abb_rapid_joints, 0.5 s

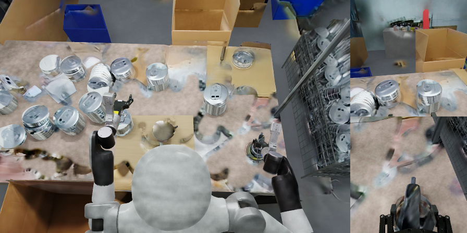R joints -42 47 30 -119 79 42 -34, 349 -472 122, 60 -21 -77, -33 -94 0, 63. L joints -12 15 1 -115 -16 52 -3, 563 223 312, 94 -16 -29, -17 -98 -1, 69. Camera -34 -21 1328, 42 0 -91, -5 -100 -2
T_ROB_R: MoveAbsJ [-41.9,47.1,29.7,-119.3,79.0,42.3,-34.4], vmax, fine, tool0;
T_ROB_R: g_MoveTo 62.5;
T_ROB_L: MoveAbsJ [-12.2,14.8,1.1,-115.4,-16.5,52.2,-3.1], vmax, fine, tool0;
T_ROB_L: g_MoveTo 69.4;

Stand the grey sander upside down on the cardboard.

T_ROB_R: MoveAbsJ [-26.3,53.1,16.0,-106.1,83.1,45.2,-35.9], vmax, fine, tool0;
T_ROB_R: g_MoveTo 59.0;
